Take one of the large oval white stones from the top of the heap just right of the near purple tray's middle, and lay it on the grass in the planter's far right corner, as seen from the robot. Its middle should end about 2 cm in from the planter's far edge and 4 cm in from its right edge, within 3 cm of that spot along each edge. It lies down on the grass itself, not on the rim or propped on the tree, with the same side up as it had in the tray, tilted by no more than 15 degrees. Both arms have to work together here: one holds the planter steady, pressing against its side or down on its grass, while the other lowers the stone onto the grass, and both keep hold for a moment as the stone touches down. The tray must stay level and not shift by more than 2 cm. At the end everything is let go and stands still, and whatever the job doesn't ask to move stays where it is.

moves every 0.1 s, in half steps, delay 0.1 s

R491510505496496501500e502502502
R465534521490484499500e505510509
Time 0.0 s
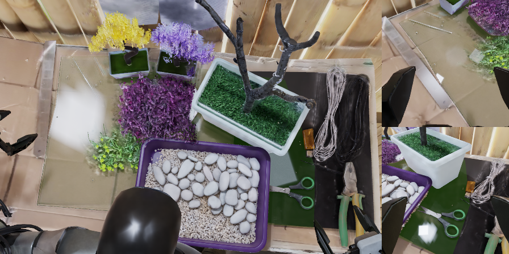C572 R573710269468529590595504532082e550706203 L408714318553560560578494437082e401705255

R427566541477468497500e511518519
R388590551468452491500e517526530
R362600549465440485500e520528538
R347600535468432478500e520528541
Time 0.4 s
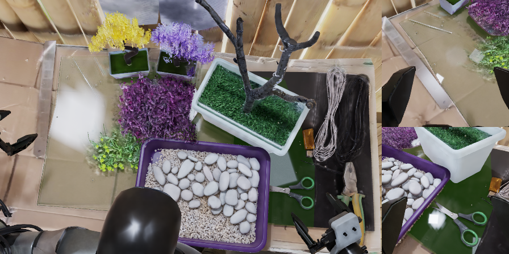C572 R557722277449542575584506553082e552709207 L408714318553560560578494437082e401705255

R347590519474432474500e518524542
R363574504481438470500e516520540
R390556492488448473500e513514532
R428536491491464483500e509508523
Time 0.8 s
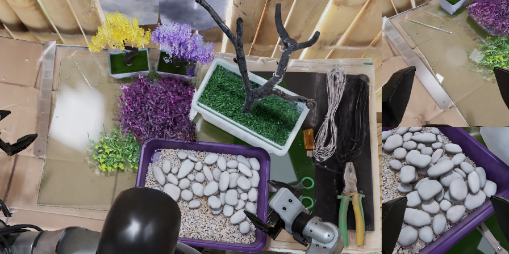C572 R533734280434558548560502580082e555713213 L408714318553560560578494437082e401705255

R462520491495482491500e504502512
R485510496497494496500
R494504499
R498502498
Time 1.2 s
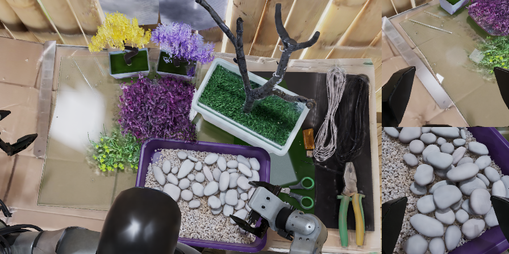C572 R529736279433561542554501584082e556714215 L408714318553560560578494437082e401705255

R498502498
hold
hold
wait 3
R494508503500500500467 L526510512508502501483
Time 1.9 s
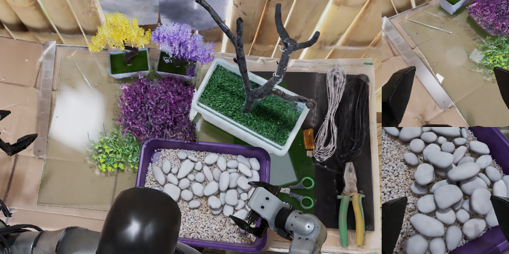C572 R529737279433561542553501585082e556714215 L408714318553560560578494437082e401706255

R489516508500500500467 L552518525519506503483
R487518510500500500480 L563522527521508503490
R487522510 L570518524519512507482
R487524508 L578512521518514510483
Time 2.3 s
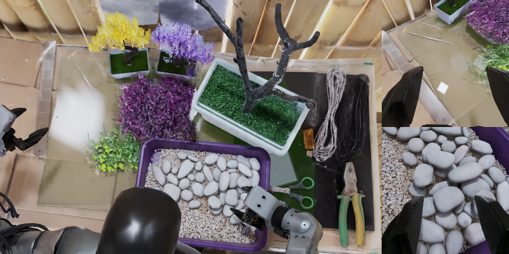C572 R527740280433561541553502585049e556715216 L417716322554553565576502435058e402712256

R487522508 L573508517517514508490
R491518507 L575506515515514508482
R493516505 L579502513515516508483
R495514505 L576500511513516508491
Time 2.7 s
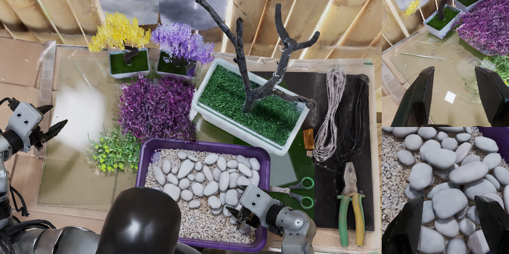C572 R525743281432561541553502585049e555716217 L430716325558548566569514429034e403716259

R497514505 L576500507511516506482
R499514504 L580500504511516506483
R499512504 L575500501511516506490
R501508504 L577502499509516507482e506496523
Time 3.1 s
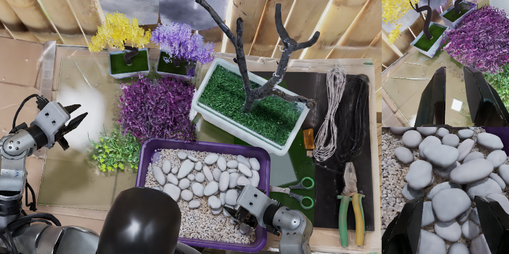C572 R524745282432561541553502585049e555717217 L444715327562545564561523424017e405717264

R500506502 L579500498511516506483e506494527
R500504502 L574498497511516504494
R500502502502502500473 L578500494511516504500
R500502502500502500473 L580502492511514504500
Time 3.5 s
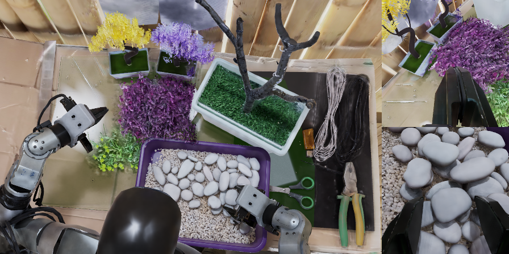C572 R524746282433561541553502585041e555718217 L456715327566543562554530421000e406716269

R498500502500500500482 L575504491509514505500
R498500502500500500483 L573512489507512503500
R498500500500500500483 L577514489509512503500
L573514489509512503500
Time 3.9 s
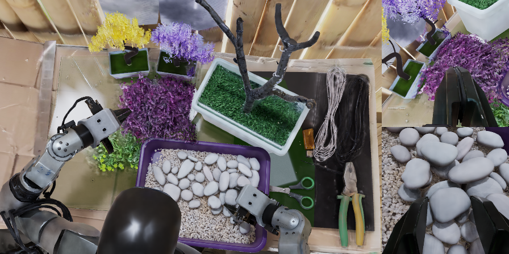C572 R524746282433561541553502585041e555718217 L470714325570539559547536420000e410717276

R500484500 L573516487509510505500
R502468500 L577518487509510503500
R502460500 L573516485509510503500
R505448505502504502490 L571522485509508503500e540508535
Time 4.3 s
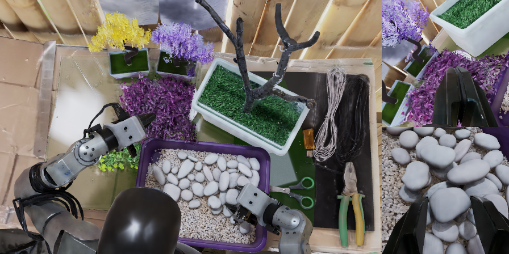C572 R525743282434562542554501584041e556716218 L484717323574537556541541418000e417719283

R512438510502508502490e516468510 L571522487513506504500e545510534
R512436512502508502490e516466512 L571520485512506502500
R519442521502518502490 L571518485514506502500
R523444533503528504490 L569522490515502504500
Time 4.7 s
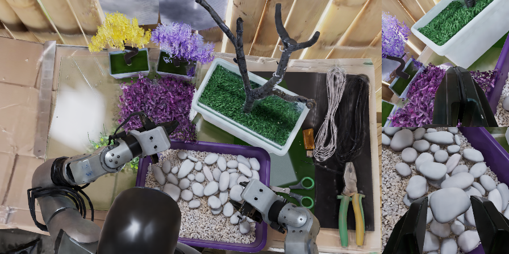C572 R527734284436562545559501581041e558712220 L496721320576535555538546419000e425722288

R525452535503528504490 L565520490514502502500
R528454536503530504490 L565524490515500504500
R534454539501534504490 L567526490517498504500
R534456537501532504490 L565522488517500504500
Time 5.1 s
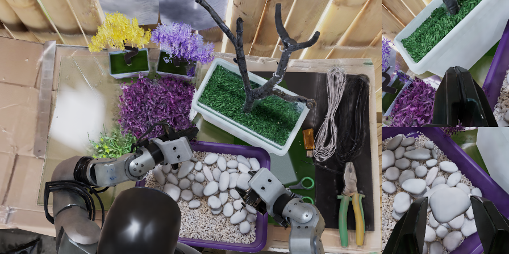C572 R531726291445561557572500570041e560709224 L508726317576533556536551422000e435726290

R534462537501534506490 L561526491517496506500
R534466541501536506490 L567526488517496506500
R532468540501532504490 L567522488517496504500
R537478545499530504490 L544518510513496504500
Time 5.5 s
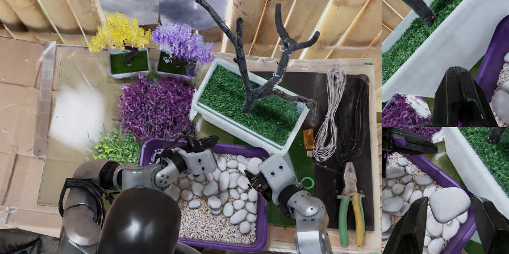C572 R536719298456559567584500555041e562706230 L519733315574532559535557426000e445729291

R545484556499530504490 L530506526508498501500
R548486564499530504490 L525498533506500497500
R535494545496522503490e503470522 L522492523506502497500
R530502538496518503490e501478518 L516488516506502497500
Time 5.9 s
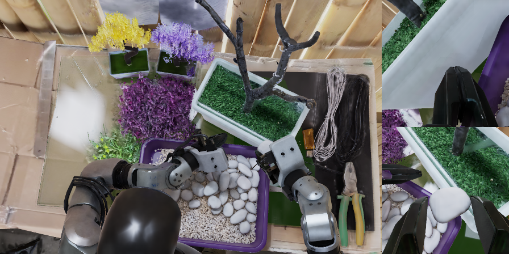C572 R543717307467560573591500541041e563702236 L522736319572533561535559427000e448728291

R528500536500516502490 L514484510508502497500
R526496541503514504490 L513484508505502495500
R523500533503514504490 L513482506505502495500
R520498527502512502490 L513480506505502495500
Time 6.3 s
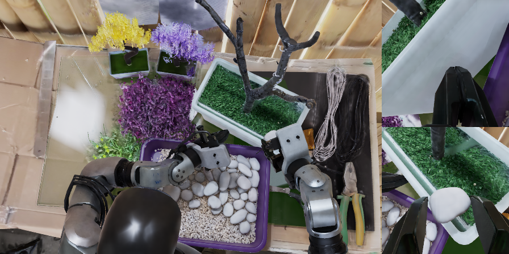C572 R546718313472561574594501534041e563700240 L523737321572533561535559427000e448728292

R518496524502510502490 L513480504507502495500
R517492520502508500490 L512480502507504495500
R515494518502508500490 L512480502506504497500
R515492518504508499490 L512480502506504497500
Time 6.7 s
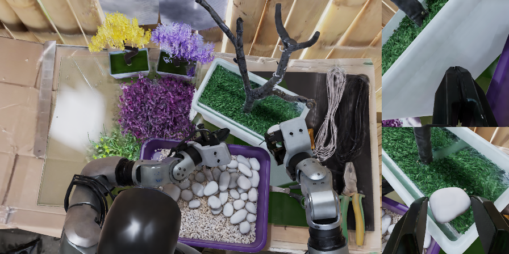C572 R549719316476562575595501530041e562700242 L524737322572533561535559427000e448728292

R513490520504508501490 L510480502506502497500
R513490516504506501490 L510480502505502495500
R508490511 L509480503505502495500
R505490505 L509480503505502495500
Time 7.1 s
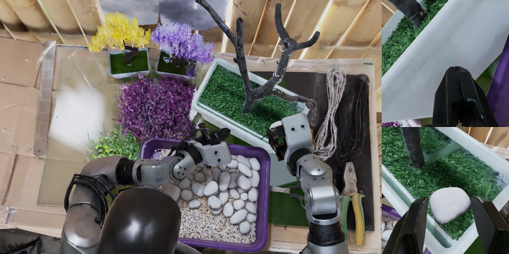C572 R550720318478562575596501527041e562701244 L524737322573533560534559427000e448727292

R503486506 L508478501507500495500
R503486506 L509478503507500495500
R503486506 L507480503508500497500
R503486506 L507480503505500495500
